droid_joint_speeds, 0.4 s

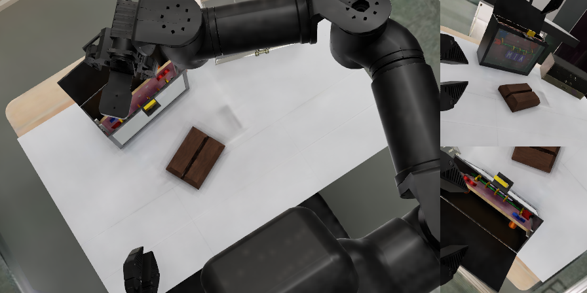R joints -83 -24 92 -87 7 18 75, 531 6 248, 16 9 -98, 66 73 18, 77. L joints -39 84 -122 -135 -8 20 48, 203 176 131, 78 -44 -45, -60 -30 -74, 25. Camera 145 22 1338, 14 -9 -99, -54 -84 0

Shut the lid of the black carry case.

[-0.11, 0.01, 0.04, 0.03, 0.34, -0.59, 0.02, 0.28, 0.00, 0.00, 0.00, 0.00, 0.00, 0.00, 0.00, 0.77]
